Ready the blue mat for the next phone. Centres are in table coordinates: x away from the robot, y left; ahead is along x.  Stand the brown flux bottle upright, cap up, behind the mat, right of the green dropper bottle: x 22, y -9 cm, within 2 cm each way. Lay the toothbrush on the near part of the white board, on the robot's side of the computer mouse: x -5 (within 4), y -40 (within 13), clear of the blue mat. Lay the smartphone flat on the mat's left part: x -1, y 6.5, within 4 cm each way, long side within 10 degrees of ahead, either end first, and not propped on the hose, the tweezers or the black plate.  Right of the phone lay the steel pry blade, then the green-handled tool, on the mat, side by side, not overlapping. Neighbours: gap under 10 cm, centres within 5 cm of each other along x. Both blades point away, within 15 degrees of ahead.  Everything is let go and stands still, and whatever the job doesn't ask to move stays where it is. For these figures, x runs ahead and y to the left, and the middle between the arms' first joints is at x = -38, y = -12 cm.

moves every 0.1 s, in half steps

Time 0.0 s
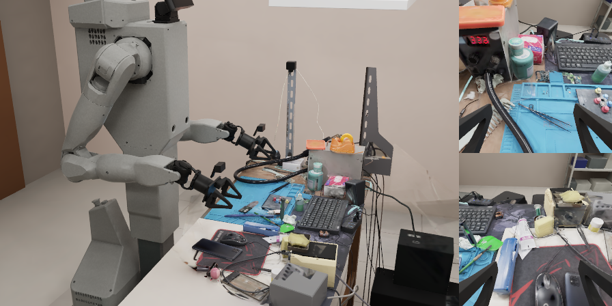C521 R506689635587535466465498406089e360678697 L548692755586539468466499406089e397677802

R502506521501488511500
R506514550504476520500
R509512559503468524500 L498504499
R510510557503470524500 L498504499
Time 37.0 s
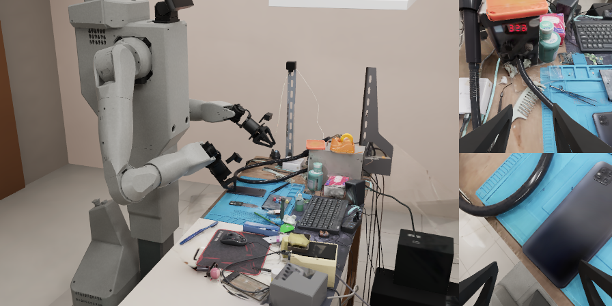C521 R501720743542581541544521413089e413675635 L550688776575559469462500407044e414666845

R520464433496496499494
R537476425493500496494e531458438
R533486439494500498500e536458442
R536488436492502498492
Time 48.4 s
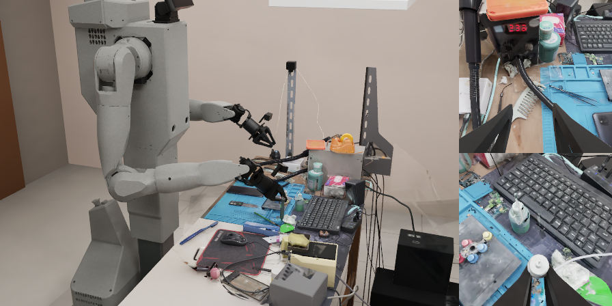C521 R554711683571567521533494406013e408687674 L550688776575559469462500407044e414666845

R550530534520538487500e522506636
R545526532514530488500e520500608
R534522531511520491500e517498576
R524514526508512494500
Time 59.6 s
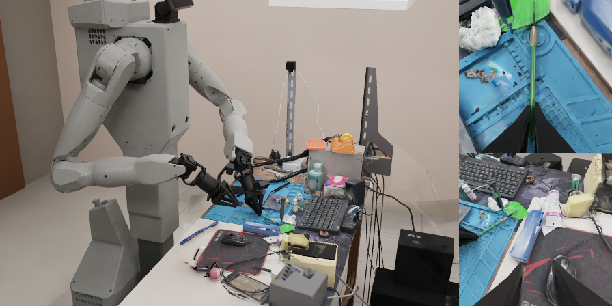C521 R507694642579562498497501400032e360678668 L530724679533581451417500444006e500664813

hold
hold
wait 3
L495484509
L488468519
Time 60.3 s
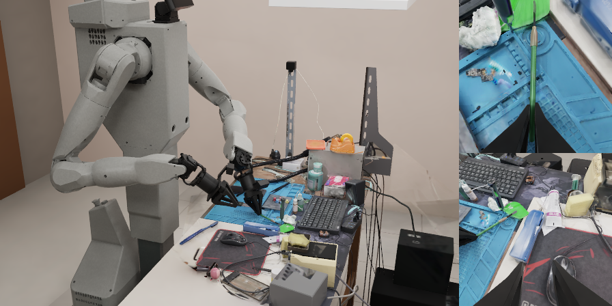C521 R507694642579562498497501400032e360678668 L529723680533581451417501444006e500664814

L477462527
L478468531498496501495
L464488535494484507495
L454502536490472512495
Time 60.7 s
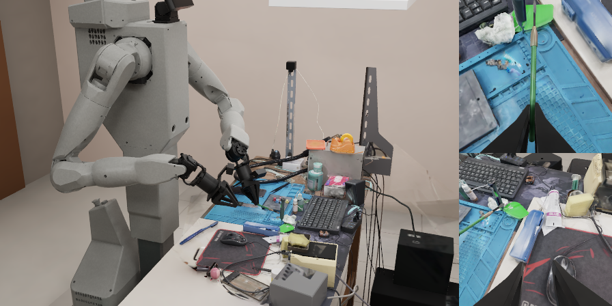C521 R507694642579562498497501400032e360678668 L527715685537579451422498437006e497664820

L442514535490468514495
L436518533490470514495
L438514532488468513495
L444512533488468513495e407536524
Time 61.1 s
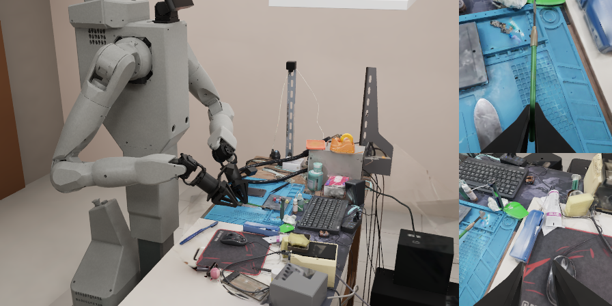C521 R507694642579562498497501400032e360678668 L516717692542578453439486422006e484670825

L446512534488468511495e399536524
L443516535488468511495e398532520
L448512522491476510495e417524513
L451514517493480510495e424520509
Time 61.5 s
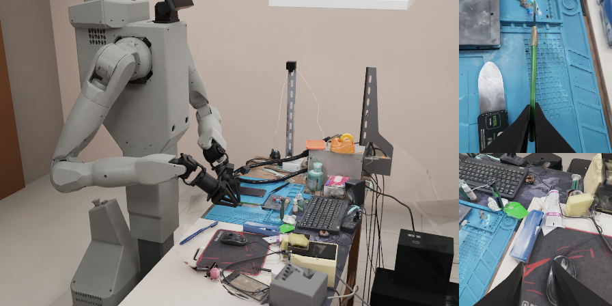C521 R507694642579562498497501400032e360678668 L509720698545578457455478414006e469674828

L462514514493484508495
L474510511494486505495
L486512506497492503495e450512500
L493514502e454512494
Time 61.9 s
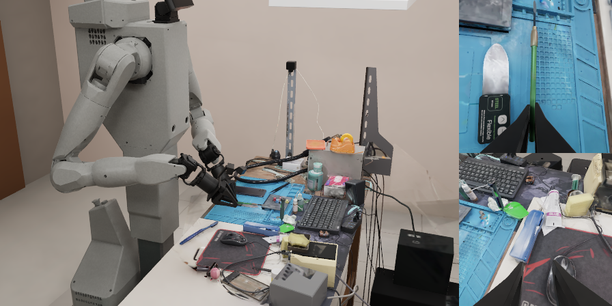C521 R507694642579562498497501400032e360678668 L507721700547578458463475411006e460676829

L489518497
L486520498
L496516501e464508493
L498514499e457510491
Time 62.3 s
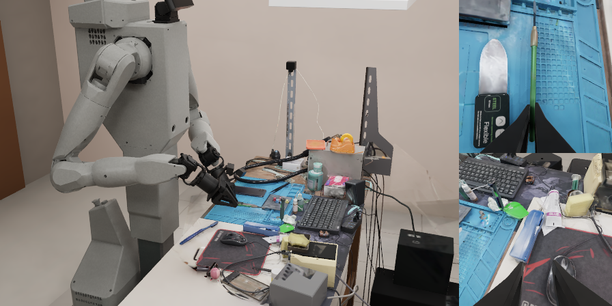C521 R507694642579562498497501400032e360678668 L507723700548577458463475411006e456678828

L490514499
L483510495
L494502498500500500519
L498500499500500500519
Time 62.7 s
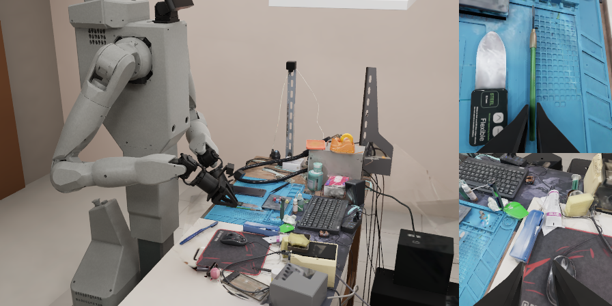C521 R507694642579562498497501400032e360678668 L505725700547578458463474411015e452679827

L498500499500500500515
hold
hold
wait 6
L502482499
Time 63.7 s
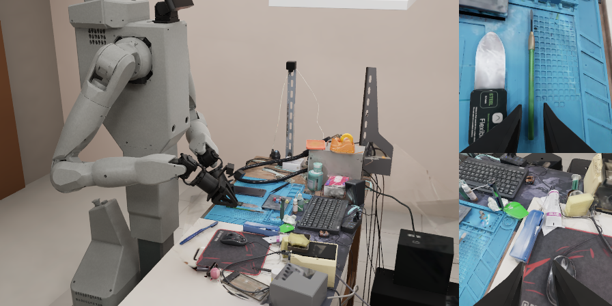C521 R507694642579562498497501400032e360678668 L505725700547578458463475411024e452679827

L507462498
L515444507e473504498
L522436517e462504501
L517438526
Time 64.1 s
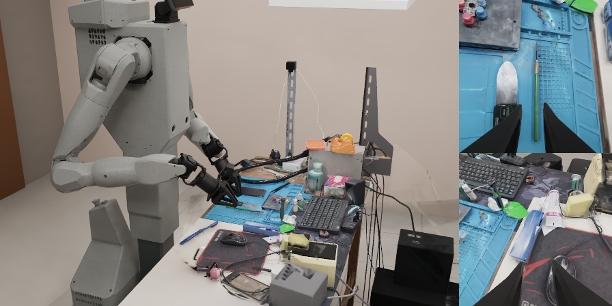C521 R507694642579562498497501400032e360678668 L511713702548577459463475410024e449679826

L507444527
L508466521e475500505
L501492511
L485508495
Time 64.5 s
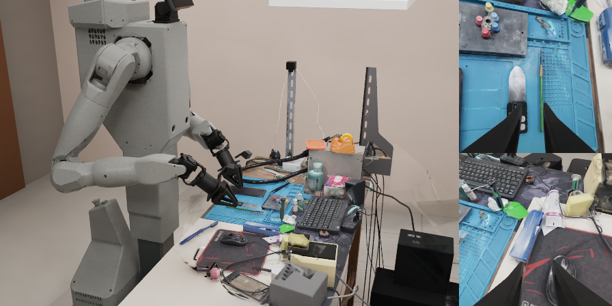C521 R507694642579562498497501400032e360678668 L512707705548577459463476411024e446679827

L494504498
hold
hold
R521508521499498502500 L512494522501500498500
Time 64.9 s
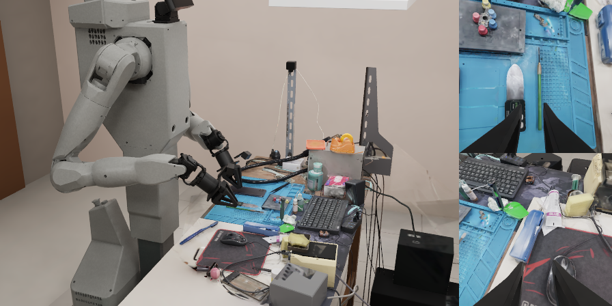C521 R507694642579562497497500400032e361678668 L512707705547578458463475411024e445679828

R540516541499496504500 L526484545504500493500
R555516552501492504500 L535480563508500488500e472488531
R538508526 L522488544505500491500e453498509
R537508522499496502500 L508494536504498495508
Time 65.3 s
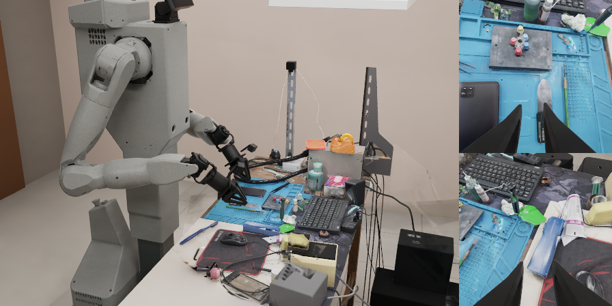C521 R515697651577563501501501400032e368681668 L519704716554575462463481409025e442677833

R543516532497496503500 L502490534503502497508
R553522552499492504500 L528478554507500492505e479486527
R538508532e537508488 L528484546507500492500e472494510
R539506524499498502500e538508486 L514490538504500493505
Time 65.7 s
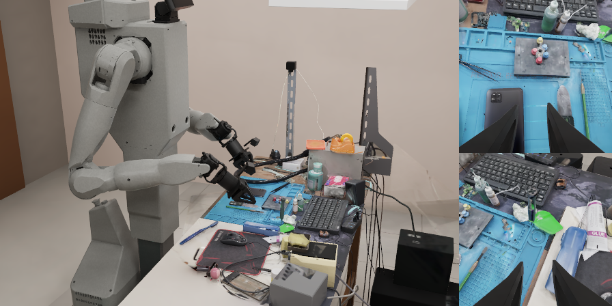C521 R523700660576565504505501400032e376683668 L524700725558573465462486408032e439675837

R543516530499496504500 L505490533501502496505
R555520546501492504500 L527480556507500490500e488482532
R539508530 L526486545507500492500e483490516
R538506528499496502500 L516488536506500493500
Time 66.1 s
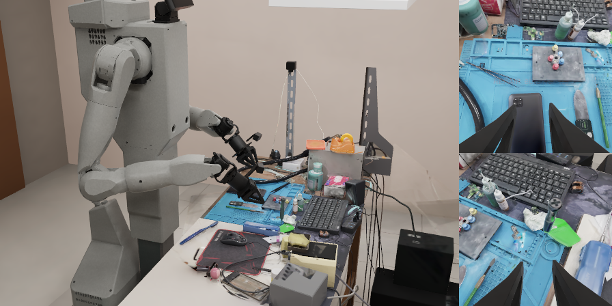C521 R531704667574567508509501400032e385685667 L529697733562571468462491408036e437672842

R543516536499494504500 L510488536504502495500
R556520550499492504500 L528480554505500489500
R541506531 L522486544507500492500e493484523
R539506529500496500500 L520488539506500493508e489488517
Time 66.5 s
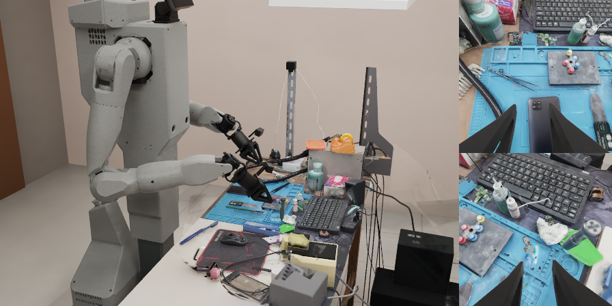C521 R539707675572569510514500401032e394686668 L534694742566569470462496408037e437668848

R543516538501494504500e549502498 L519484541504498493508
R552522549500492506500e561502497 L524482551505500491505
R541504531 L521488542506500493500
R537504522500498500500 L506496516e495494509
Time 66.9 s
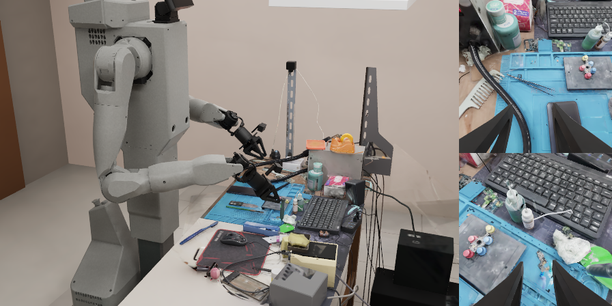C521 R547710682570571514518501402032e402686668 L538692750569567472462501407043e437664852

R535512521500498500500 L497498497e488504492
R532520524499496502500 L495498494
R530510526
R525504516500498500500
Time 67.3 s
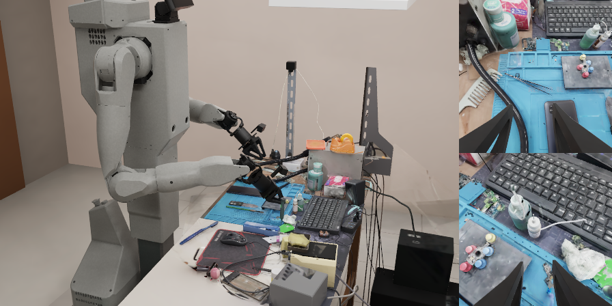C521 R552713686568572514520501402032e407686670 L537692749569567472462500407043e436665851

R520506510e521498494
R517508505e517498491
R514510502
R511510499
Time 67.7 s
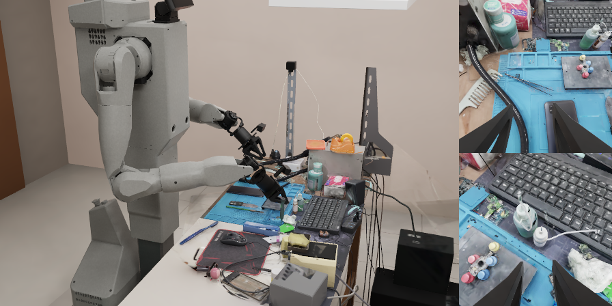C521 R555715688568572515521501402032e410686669 L537692749569567472462500407043e436665851

R512510502
R514510502
R510504501
R506500502
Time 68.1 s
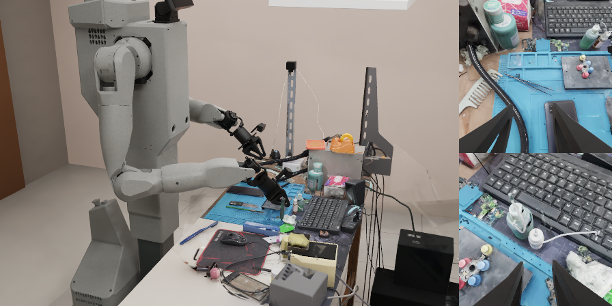C521 R556717687568572515520501402032e412686669 L537692749569567472462500408043e436665851

R503498503
R503498503
R503498503e504498493
R503498503
hold
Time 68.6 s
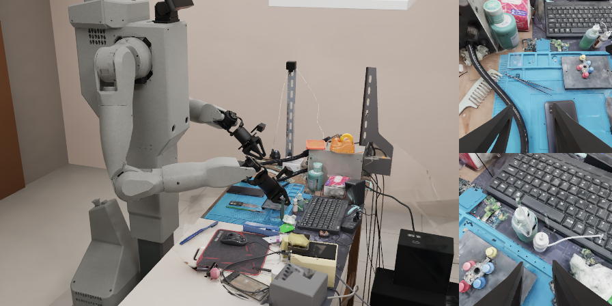C521 R557716689568571515521501402032e412686669 L537692749569567472462500408043e436665851

R499502496
R499502496
hold
hold
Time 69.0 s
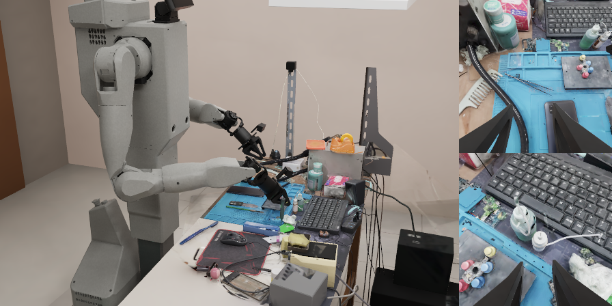C521 R556716689568572515521501402032e412686669 L537692749569567472462500408043e436665851

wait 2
R510512501
R518522501
R518518501
R514512508
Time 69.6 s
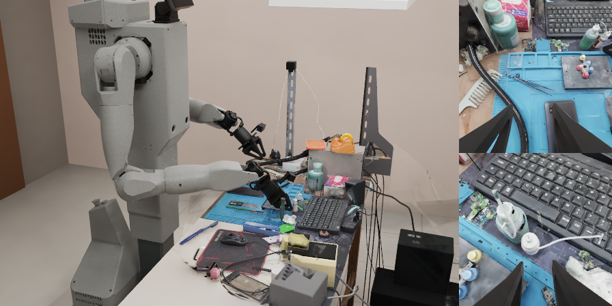C521 R559721687568572514520501402032e414686668 L537692749569567472462500408043e436665851

R514512510
R514510508
R513510504
R509506505e511496491
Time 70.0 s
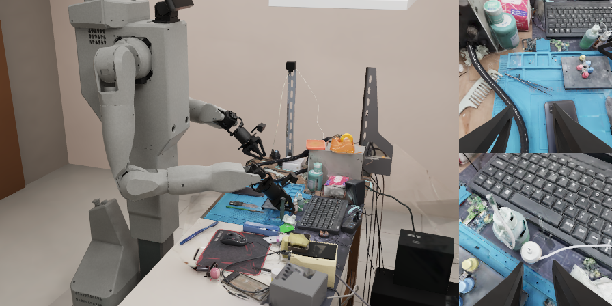C521 R561723688568572515520501402032e416685669 L537692749569567472462500408043e436665851

R510506507e512496489
R510508507
R509508498
R505504497499500502495
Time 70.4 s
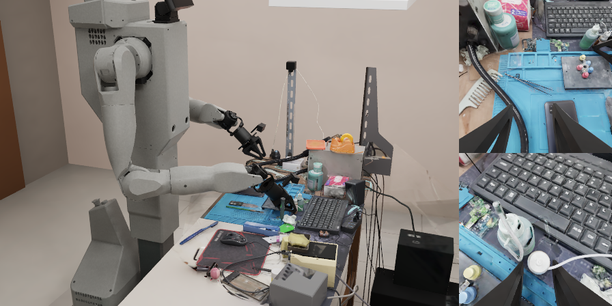C521 R563724689568571516521501402031e418685668 L537692749569567472462500408043e436665851

R502502501499500502495
R501498502500500500492
R499498502500500500492
R499500502500500500492
